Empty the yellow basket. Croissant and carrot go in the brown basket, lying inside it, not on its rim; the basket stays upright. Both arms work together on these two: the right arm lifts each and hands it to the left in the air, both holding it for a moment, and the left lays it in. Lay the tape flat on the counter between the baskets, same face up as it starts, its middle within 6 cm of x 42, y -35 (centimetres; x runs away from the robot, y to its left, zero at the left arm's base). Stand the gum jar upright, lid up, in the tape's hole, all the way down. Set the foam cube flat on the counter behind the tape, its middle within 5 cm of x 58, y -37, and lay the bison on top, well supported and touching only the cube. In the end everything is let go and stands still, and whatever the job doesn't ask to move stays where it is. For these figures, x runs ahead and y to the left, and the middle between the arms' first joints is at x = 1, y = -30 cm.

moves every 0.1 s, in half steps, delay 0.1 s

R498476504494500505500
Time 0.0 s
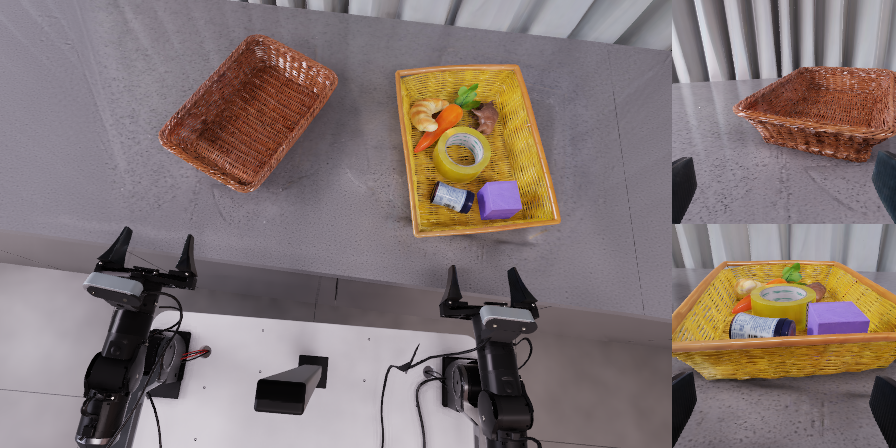C572 R569672287503517598600505496101 L429662301513504599599504487101

R497452506489500509500
R493402529480500518491
R491346551476502525491
R489324586475504529490
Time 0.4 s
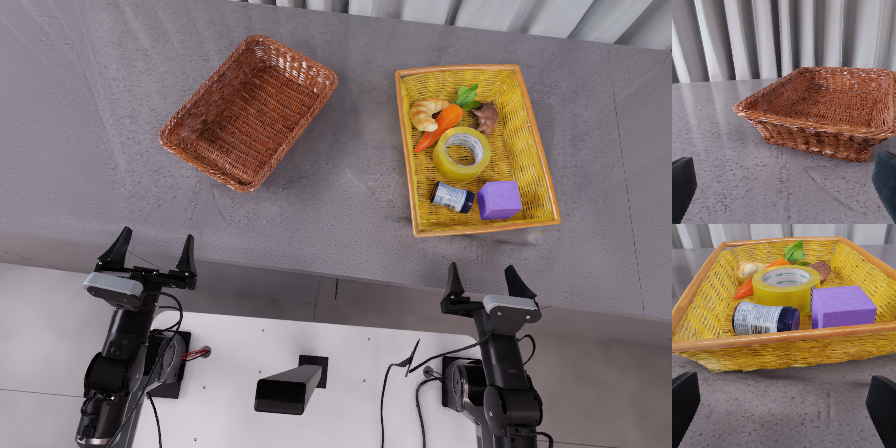C572 R568668289501531595599511496095 L429662301513504599599504487101

R485330608473504531494
R481358631471508529491
R482380643470508523493
R481410653470510521491
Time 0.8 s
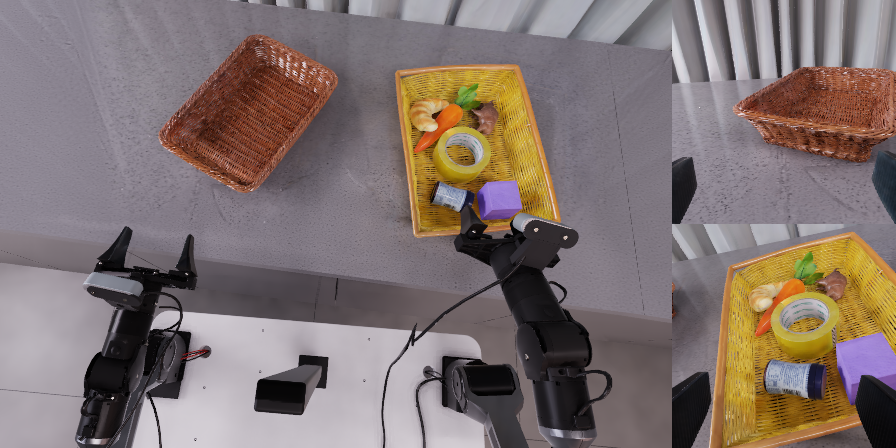C572 R565646307497550587595527488082 L429662301513504599599504487101

R478428657472512519494
R474456659472514519492
R471470654476516517495
R473492646477516512493
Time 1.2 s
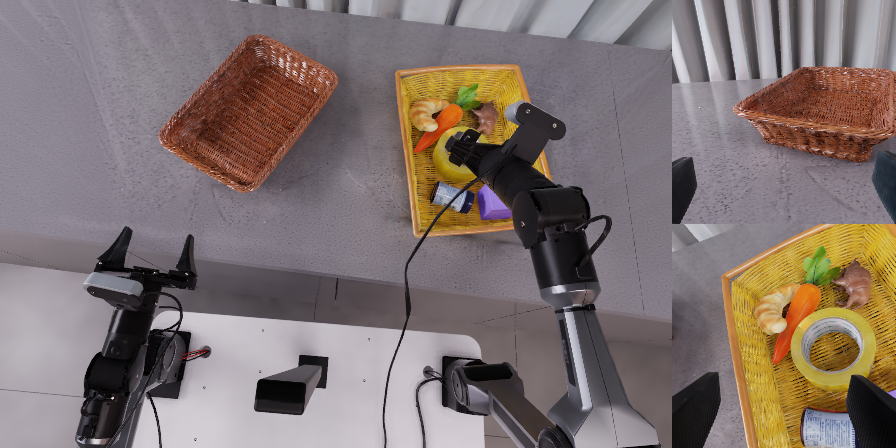C572 R561644335496569572590534473072 L429662301513504599599504487101

R472506638477518510495
R472520623479518510500
R471530613481520508500
R475530591485518508500
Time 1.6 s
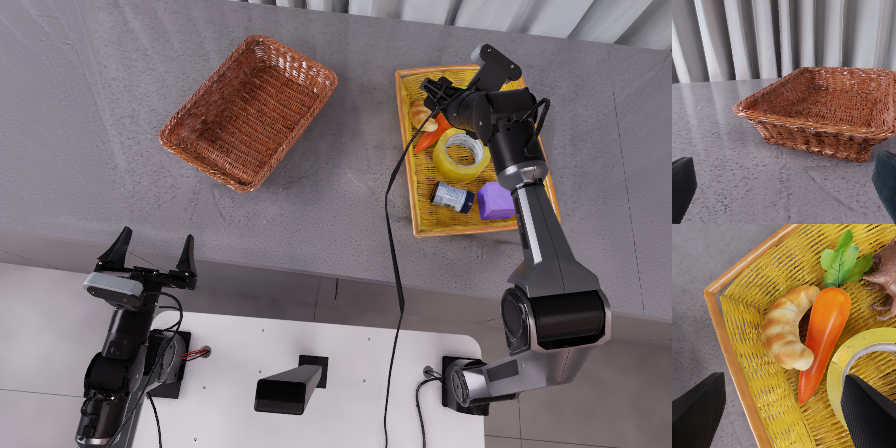C572 R555658361497583556584533456066 L429662301513504599599504487101

R477524573488516505500
R488492543496512502500
R494464523502510500500
R502430504510506497500
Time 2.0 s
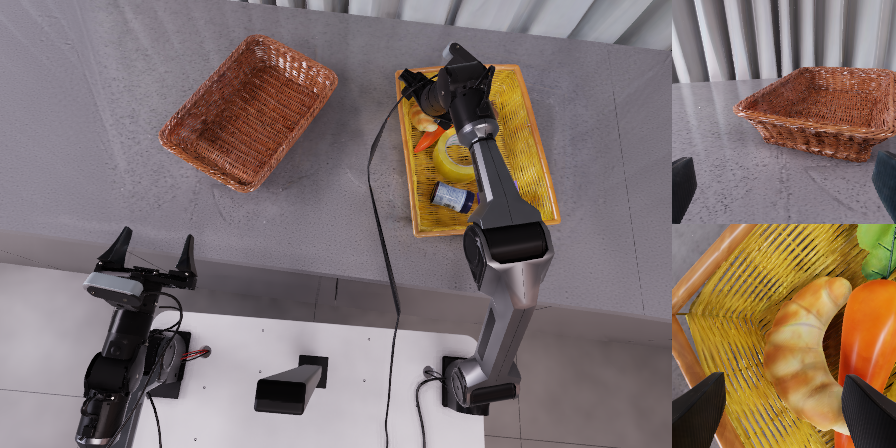C572 R550677374498590543578528444066 L429662301513504599599504487101

R506410495514502497500
R509400491516500496500
R509398491516500496500
R509400489516500496500
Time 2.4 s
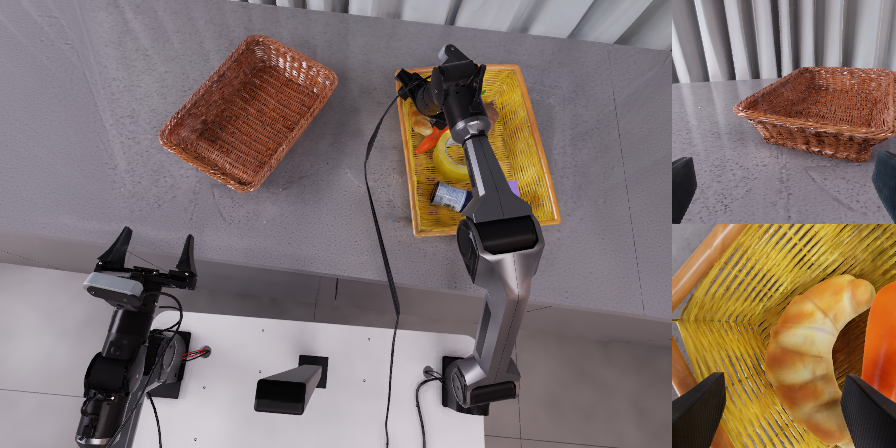C572 R549679376499591542577528442066 L429662301513504599599504487101

R511402489516500496500
R509410489514500497500
R505428493512500499500
R502456496508498499500
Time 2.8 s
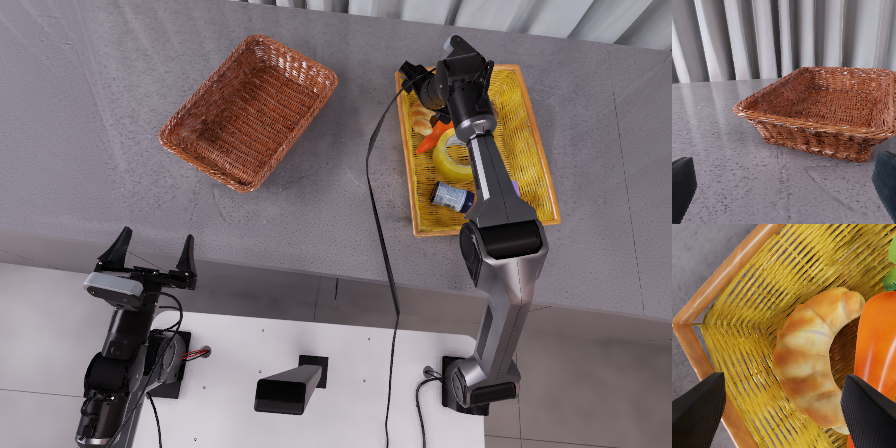C572 R550671375500589545577529443066 L429662301513504599599504487101

R500484498
hold
hold
hold
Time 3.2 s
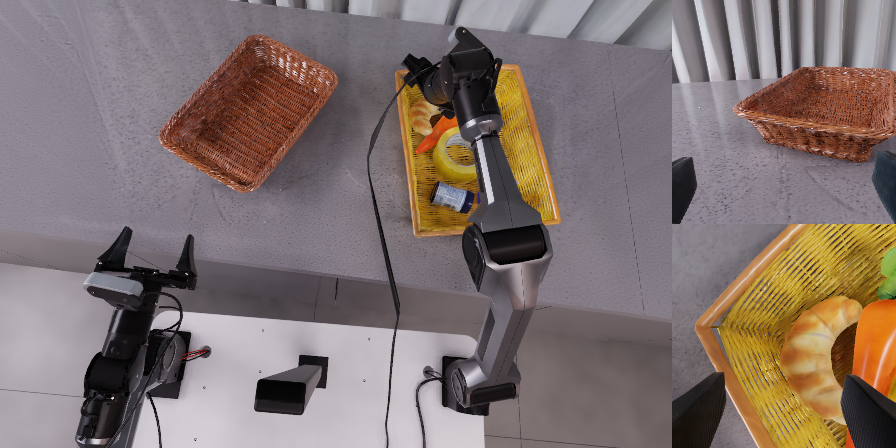C572 R551667375500588548577530444066 L429662301513504599599504487101

hold
R504526504496504498494
R509550509492506497494
R512574517487508495493
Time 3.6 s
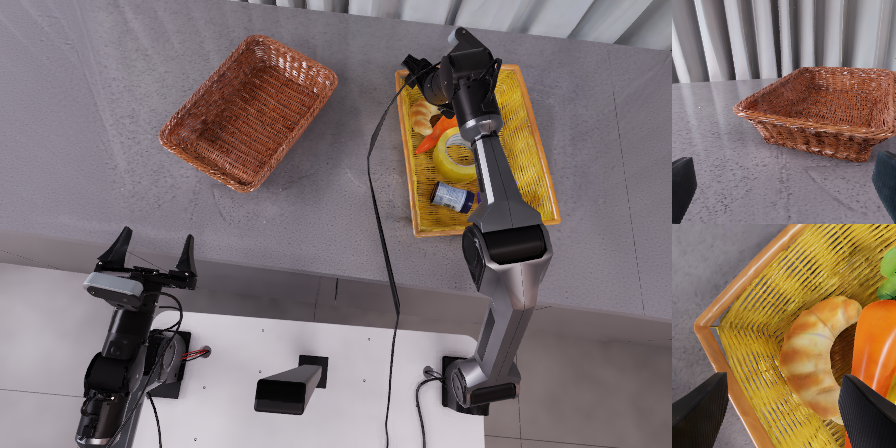C572 R551668375501588547578529444062 L429662301513504599599504487101

R512592521485508495500
R511586525490506497500
R509568525494504499500
R506546523
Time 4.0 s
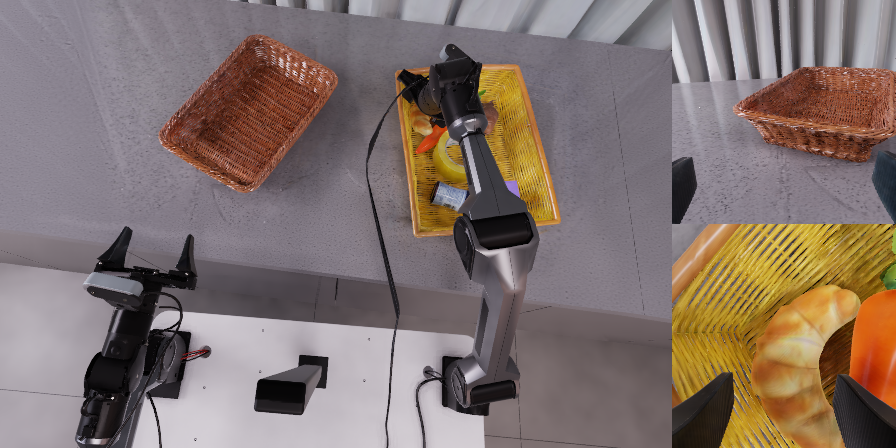C572 R552682377504592539577522440057 L429662301513504599599504487101

R504532522
R506516516
R505510510
R503508506500504502494
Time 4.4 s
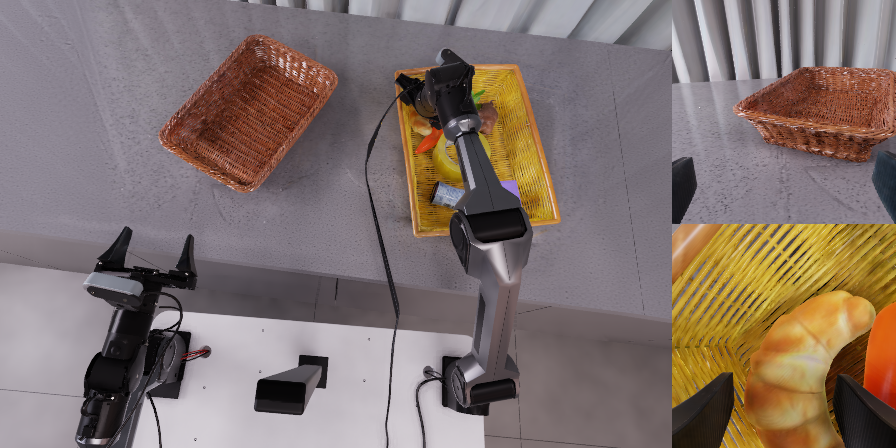C572 R552687379504592539577522441057 L429662301513504599599504487101

R503506506500504502494
R503504506500504502489
R502502504500502500489
R502502502500502500489
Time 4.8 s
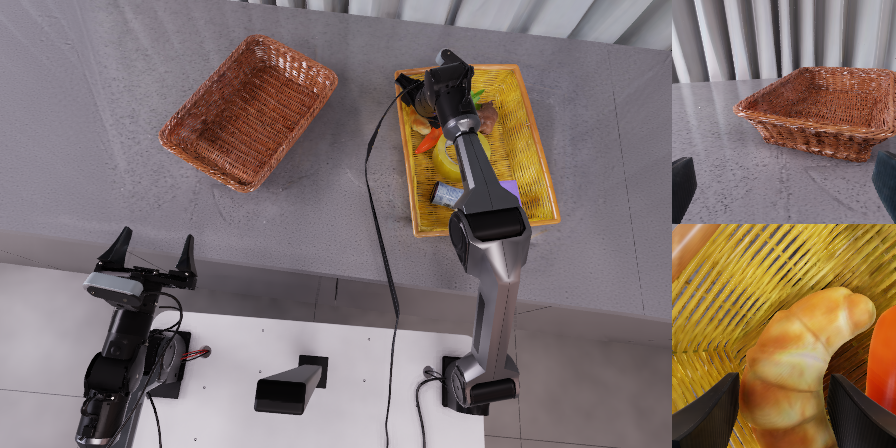C572 R552687379504592539577522440049 L429662301513504599599504487101

R502502500500502500489
R502502500500500500494
R502502498500500500494
R502502500500500500494
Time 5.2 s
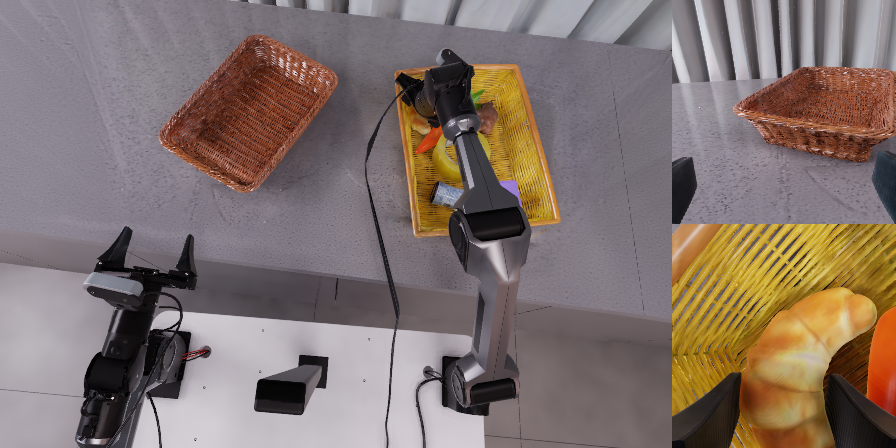C572 R552687380504592540576522439047 L429662301513504599599504487101

R502502498500500500505
hold
hold
hold
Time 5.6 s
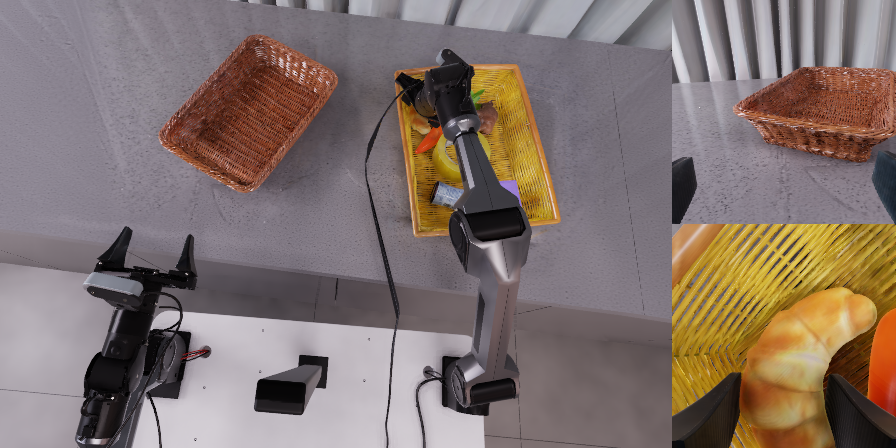C572 R552687380504591540576523440047 L429662301513504599599504487101

hold
R502478496502500500500
R501456494506500501500
R497422492512498501500 L502484504491500493500
